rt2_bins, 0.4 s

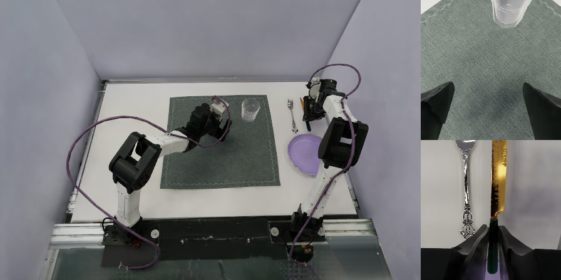R 486 -432 60, 47 0 -88, 1 -100 1, 11. L 430 -29 90, 67 -60 -44, -67 -74 0, 91. Camera -156 27 953, 51 -2 -86, -2 -100 1

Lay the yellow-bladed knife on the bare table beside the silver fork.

0 138 125 114 128 128 128 255 139 99 123 126 126 126 0
